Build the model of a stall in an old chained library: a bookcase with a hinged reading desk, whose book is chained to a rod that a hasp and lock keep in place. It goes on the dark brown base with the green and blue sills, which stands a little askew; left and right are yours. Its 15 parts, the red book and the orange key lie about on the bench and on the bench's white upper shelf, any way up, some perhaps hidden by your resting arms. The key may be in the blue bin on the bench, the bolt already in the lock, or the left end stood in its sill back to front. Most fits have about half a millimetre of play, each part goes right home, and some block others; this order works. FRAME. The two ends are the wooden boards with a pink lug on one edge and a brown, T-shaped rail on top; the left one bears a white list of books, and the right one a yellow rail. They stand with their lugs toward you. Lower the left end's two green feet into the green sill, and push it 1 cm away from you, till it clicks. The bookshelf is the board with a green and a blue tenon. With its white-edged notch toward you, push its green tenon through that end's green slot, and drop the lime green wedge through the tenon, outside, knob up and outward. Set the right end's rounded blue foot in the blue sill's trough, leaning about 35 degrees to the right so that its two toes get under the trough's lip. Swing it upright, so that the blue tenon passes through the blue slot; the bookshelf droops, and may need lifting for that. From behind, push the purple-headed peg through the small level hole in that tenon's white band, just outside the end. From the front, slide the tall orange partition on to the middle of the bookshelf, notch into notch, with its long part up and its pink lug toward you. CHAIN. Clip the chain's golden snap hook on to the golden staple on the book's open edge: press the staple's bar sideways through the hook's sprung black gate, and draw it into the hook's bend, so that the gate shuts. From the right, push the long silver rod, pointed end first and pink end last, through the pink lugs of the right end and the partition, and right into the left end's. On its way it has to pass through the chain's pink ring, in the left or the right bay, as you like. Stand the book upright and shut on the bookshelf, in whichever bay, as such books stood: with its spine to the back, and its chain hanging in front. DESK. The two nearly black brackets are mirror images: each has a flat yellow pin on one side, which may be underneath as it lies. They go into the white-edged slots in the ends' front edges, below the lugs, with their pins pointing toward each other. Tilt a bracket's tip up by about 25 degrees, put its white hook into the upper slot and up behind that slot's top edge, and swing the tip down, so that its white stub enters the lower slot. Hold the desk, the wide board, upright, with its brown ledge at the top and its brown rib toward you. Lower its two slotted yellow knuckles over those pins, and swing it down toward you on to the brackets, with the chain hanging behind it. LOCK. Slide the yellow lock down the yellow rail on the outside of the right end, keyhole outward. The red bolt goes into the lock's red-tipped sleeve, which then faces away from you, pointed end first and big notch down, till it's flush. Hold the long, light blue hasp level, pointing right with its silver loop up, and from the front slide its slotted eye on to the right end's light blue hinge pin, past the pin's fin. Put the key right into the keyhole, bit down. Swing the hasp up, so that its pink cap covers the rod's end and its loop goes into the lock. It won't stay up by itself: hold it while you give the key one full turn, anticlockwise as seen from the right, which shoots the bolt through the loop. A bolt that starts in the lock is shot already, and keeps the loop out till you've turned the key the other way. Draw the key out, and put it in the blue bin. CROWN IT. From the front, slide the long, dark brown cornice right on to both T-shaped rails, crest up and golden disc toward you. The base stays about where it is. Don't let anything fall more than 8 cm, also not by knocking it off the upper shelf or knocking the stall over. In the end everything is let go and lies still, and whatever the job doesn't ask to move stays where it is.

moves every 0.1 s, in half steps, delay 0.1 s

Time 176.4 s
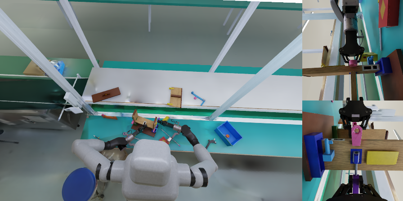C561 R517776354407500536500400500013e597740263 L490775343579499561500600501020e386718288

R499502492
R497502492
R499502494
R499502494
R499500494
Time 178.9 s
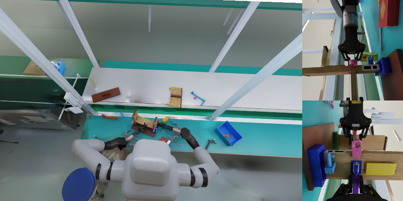C561 R514776348407500536499400499013e599740258 L490775343579499561500600501020e386718288

R497500494
R497500494
R497500494
R497500494
R497500494
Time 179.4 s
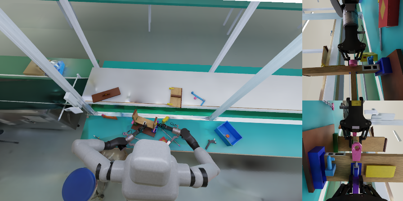C561 R514776347407500536499400499013e599740257 L490775343579499561500600501020e386718288

R497500494
R498500496
R498502496
R498502496
R498500496
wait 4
R500500498500500500514
R500500500500500500509
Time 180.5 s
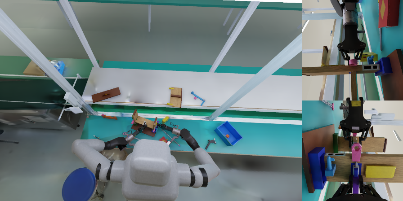C561 R514776346407500536499400499013e599740257 L490775343579499561500600501020e386718288

R500500502500500500506
R503500506
R502500504
R502500504
R502500504
R502500504
R502498504
hold
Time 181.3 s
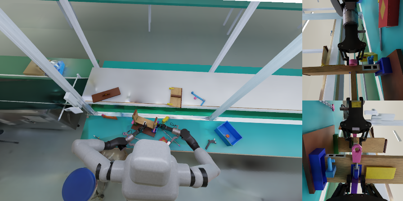C561 R514776346407500536499400499021e600740256 L490775343579499561500600501020e386718288

hold
hold
R516500497e508494495
R543500484e521484486
R551504482e525480484
R527506488e515488491
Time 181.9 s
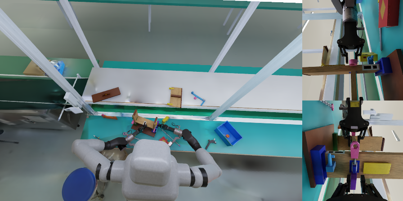C561 R519775344407500536500400498021e601738255 L490775343579499561500600501020e386718288

R508502495
hold
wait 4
R502500500498502500500e500500496
R511496509496510502500e501502484
R528488522494522505500e501502470
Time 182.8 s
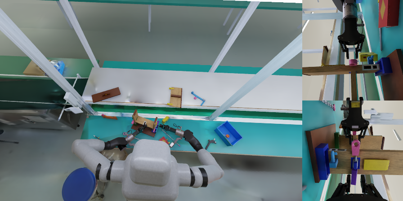C561 R521776344407500538500400500021e603737253 L490775343579499561500600501020e386718288

R545486528489530507500e502500454
R561488527485536507500e503498442
R578490525481542508500e502494432
R590494518475542510500e504488427
R597498508471540509500e504482425
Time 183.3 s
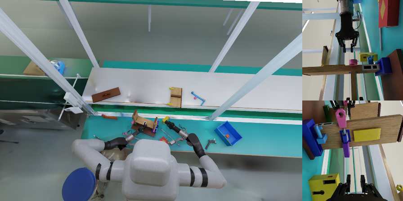C561 R536772352424501565509401512021e604736240 L490775343579499561500600501020e386718288

R600500495469538509500e504476425
R595502486467534509500e504472429
R582506477467528509500e502470436
R568502472473522508500e503468446
R554502469476516506500e502470456
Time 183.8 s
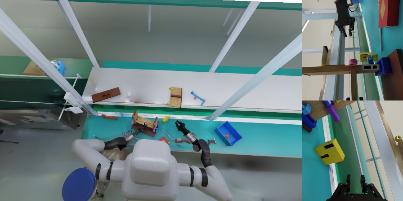C561 R559772350446517582525410535021e604730224 L490775343579499561500600501020e386718288

R538500475480510504500e501476466
R521498484488506503500e500486480
R507498493e501494492
hold
hold
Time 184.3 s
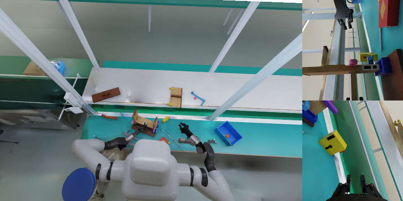C561 R566772346451525583531415544021e605726217 L490775343579499561500600501020e386718288

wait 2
R510502503498502500500e500500500
R533506507492510501500e498498496
R563510511482522502500e495498490
R585512507474530504500e493496485
R596514496469534509500e492494481
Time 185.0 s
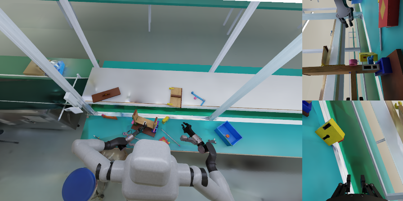C561 R575774347460533585537421548021e604725216 L490775343579499561500600501020e386718288

R599516481461536515500e490492477
R591514462458536524500e488492475
R574504445457534532500e487490471
R550494433455528540500e487488471
R524478428460522546500e488488473
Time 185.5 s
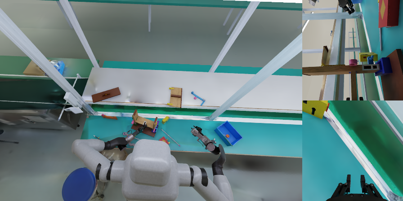C561 R596778338474559576568455558021e602723210 L490775343579499561500600501020e386718288

R502464428464518547500e488486473
R482452431470512547500e488486475
R473444440476508544500e488488477
R472444450481504538500e490490481
R477452464488502527500e493492487
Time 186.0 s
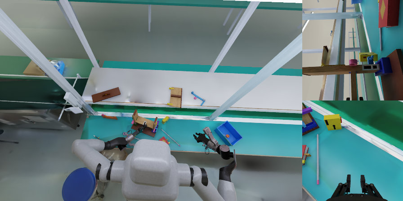C561 R593767320454565561583507555021e599720204 L490775343579499561500600501020e386718288

R486470479493502517500e495494490
R495490490499500506500e497498494
hold
hold
hold
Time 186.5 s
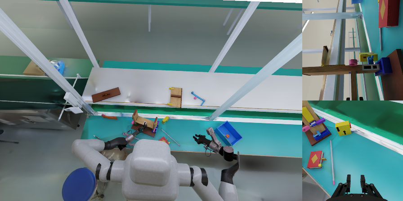C561 R590762316448562558582518555021e599719203 L490775343579499561500600501020e386717288

hold
L487500489e493496493
L464500473e480486480
L459504465e478484476
L478504480e489492487
L495502494
hold
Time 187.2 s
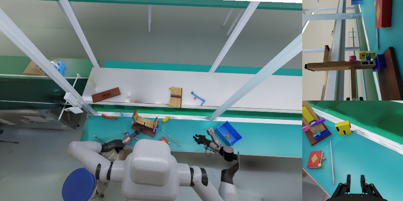C561 R590762316448562558582518555021e598719203 L484775338579499561500600501020e383715284

hold
hold
L500500500500500500511
L500500500500500500511
L500500500500500500508
hold
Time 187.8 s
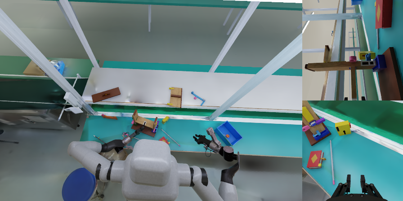C561 R590762316448562558582518555021e598719203 L484775338579499561500600501029e382714284

hold
hold
L482484506498498502500e488478497
L446450521494490505500e465434485
L418420529492482505500e451404468
L434426522496484502500e461422465
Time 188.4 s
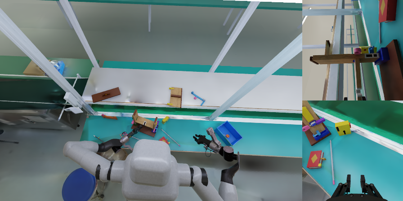C561 R590762316448562558582518555021e598719203 L477770340576503565498600497031e379708283

L471462511500492500500e482464479
L494488505
hold
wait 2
L506496503498502500500e500496502
L523488506490506501500e501488508
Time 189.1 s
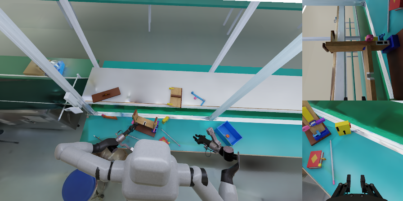C561 R590762316448562558582518555021e598719203 L471763342572504569498600496031e375699279

L545478506484512501500e501476514
L564466500480520502500e502468520
L573458486476526506500e504458522
L576452469479530508500e504452520
L568450456481532510500e503452514
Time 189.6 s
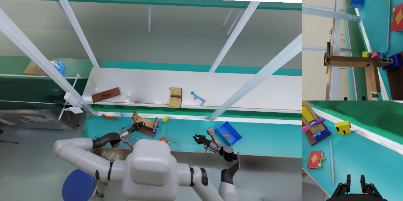C561 R590762316448562558582518555021e598719203 L485758341582520554491597477031e375692283

L556458449485530511500e503456510
L538464455491524511500e503464506
L521478468495516506500e500476502
L509488487498506502500e500490502
L504498498
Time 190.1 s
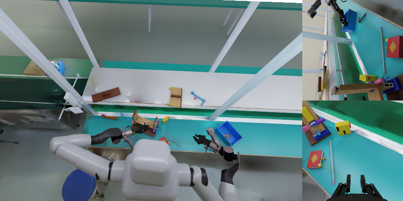C561 R590762316448562558582518555021e598719203 L495750330588532534478593469031e375683284

hold
hold
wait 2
L500504498500500502500e500500500
L496512500501502508500e500498500
L492524501499504516500e500496502
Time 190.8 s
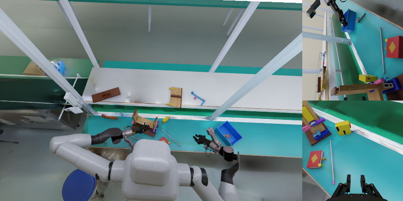C561 R590762316448562558582518555021e598719203 L495751330588534534476592469031e375683285

L485530507500504524500e502492504
L477538512503504532500e502490504
L467542517501502536500e502490504
L458542520501502540500e502488504
L448538523502500544500e502486504
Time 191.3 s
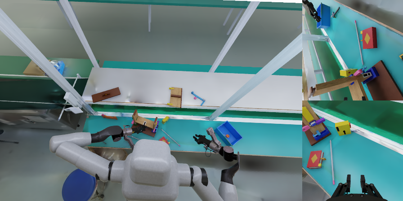C561 R590762316448562558582518555021e598719203 L488762332576558531451581469031e376681285

L438534525500498546500e502486504
L430526524500498544500e502486504
L422518527502496544500e502484502
L416512527500492546500e504486504
L418502523500492544500e505486506
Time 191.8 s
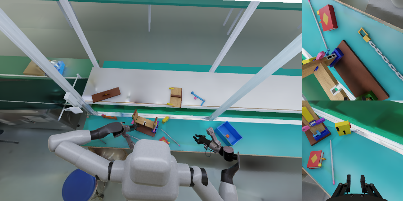C561 R590762316448562558582518555021e598719203 L468771337543585531422552466031e377677286

L424492521499492538500e504486504
L429488516499490534500e502488502
L437484514501490530500e502490502
L449484510500492524500e502490500
L462486507501494516500e502492500
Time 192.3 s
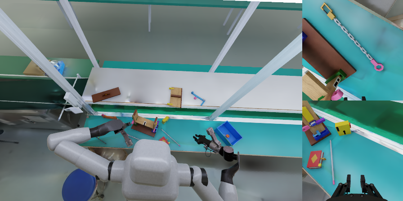C561 R590762316448562558582518555021e598719203 L449770340510594531413523457031e377675287

L479490508501498510500e500496500
L492496503e500498500
hold
hold
hold
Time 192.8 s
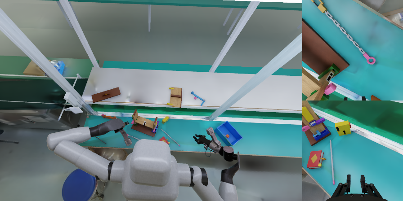C561 R590762316448562558582518555021e598719203 L445768341503595532412518456031e378674287

hold
L495502506500496500500e500502500
L478508520498488502500e500502504
L455516536496478504500e505504510
L434522552495470506500e507506515
L419528561493462507500e510508521
L407530566493454507500e512510525
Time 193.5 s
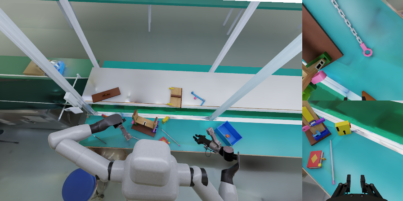C561 R590762316448562558582518555021e598719203 L434772350495596528421513440031e379675290

L399530565493450509500e514514527
L399528559493450509500e517516529
L402526553493450507500e516518527
L405524544494450505500e516520525
L415522536496452502500e514520523
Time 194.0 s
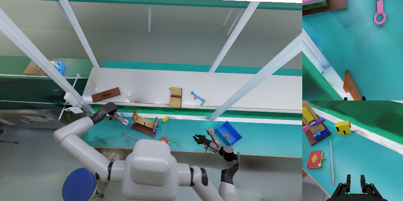C561 R590762316448562558582518555021e598719203 L409779365479597515455504411031e383678296

L426520527496458502500e514518519
L441516519496466500500e514516517
L457512512496474500500e509512513
L475506508498484500500e507508507
L492502503e502504502
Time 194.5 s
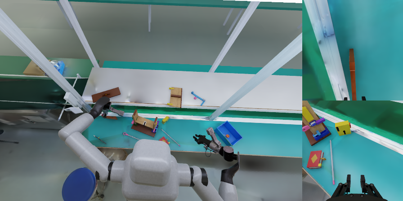C561 R590762316448562558582518555021e598719203 L394783370475597504485500401031e386682301

hold
hold
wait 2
L494520501e502508504
L486554501e509522511
L484562499e511524513
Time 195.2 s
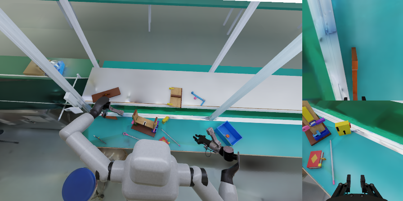C561 R590762316448562558582518555021e598719203 L392786371475597504486501401031e386683301

L490536495e507514507
L496510498
hold
hold
hold
L500504500500502502469
